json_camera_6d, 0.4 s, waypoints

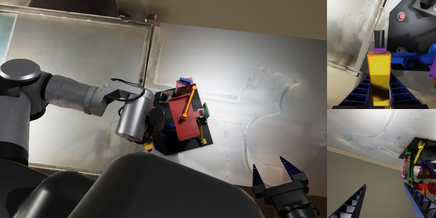R 317 165 740, -9 -62 78, -93 33 16, 79. L -64 89 850, 0 24 97, 95 -30 8, 30. Camera 973, 0 -25 -97
{"right": {"position": [0.317, 0.165, 0.740], "rotation": [0.355, 0.708, 0.611, -0.931, 0.330, 0.160], "gripper": 0.079}, "left": {"position": [-0.064, 0.089, 0.850], "rotation": [-0.314, -0.921, 0.229, 0.950, -0.304, 0.079], "gripper": 0.030}}

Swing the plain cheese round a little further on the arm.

{"right": {"position": [0.317, 0.165, 0.740], "rotation": [0.354, 0.708, 0.611, -0.931, 0.329, 0.159], "gripper": 0.079}, "left": {"position": [-0.064, 0.090, 0.849], "rotation": [-0.311, -0.911, 0.269, 0.950, -0.301, 0.079], "gripper": 0.000}}
